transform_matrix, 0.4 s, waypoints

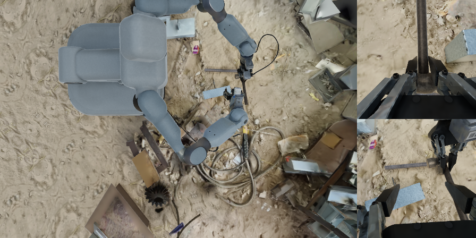R 475 -132 221, 4 57 -82, 100 -8 0, 82. L 560 -80 131, 8 -57 -81, -99 -13 -1, 20. Camera 162 -244 2022, -2 -4 -100, 100 -2 -2
right matrix: 0.067 0.997 0.043 0.475 0.814 -0.079 0.575 -0.132 0.576 -0.003 -0.817 0.221; gripper: 0.082
left matrix: 0.099 -0.992 0.083 0.560 -0.808 -0.129 -0.575 -0.080 0.581 -0.010 -0.814 0.131; gripper: 0.020

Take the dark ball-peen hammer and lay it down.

right matrix: 0.072 0.997 0.043 0.475 0.818 -0.083 0.569 -0.136 0.570 -0.006 -0.821 0.218; gripper: 0.084
left matrix: 0.207 -0.968 0.145 0.499 -0.786 -0.252 -0.565 -0.085 0.583 0.003 -0.812 0.068; gripper: 0.003
